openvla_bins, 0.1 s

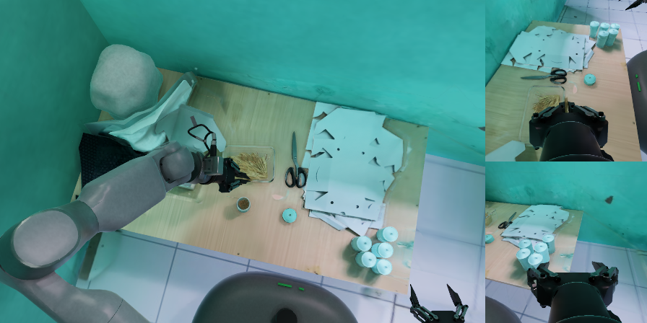R 502 335 1075, -1 -65 76, 100 -2 0, 97. L 16 52 1135, 59 16 79, -1 98 -19, 6. Camera 1236, -1 -22 -98

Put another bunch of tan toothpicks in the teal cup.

128 128 128 128 128 128 255 128 133 126 127 141 123 6
